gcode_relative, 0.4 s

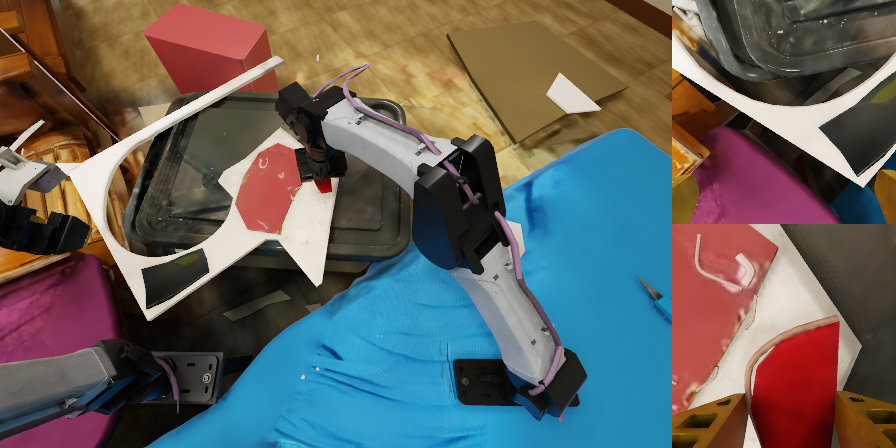R 424 38 23, 22 6 -97, 20 -98 -1, 43. L 228 468 146, 24 -7 -97, -23 -97 2, 90. Camera 53 -1 574, 40 1 -91, 1 -100 0

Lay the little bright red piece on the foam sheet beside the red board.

T1 G91 G1 X-0.1 Y0.3 Z-2.7 A0.0 B0.0 C0.0 S20.1
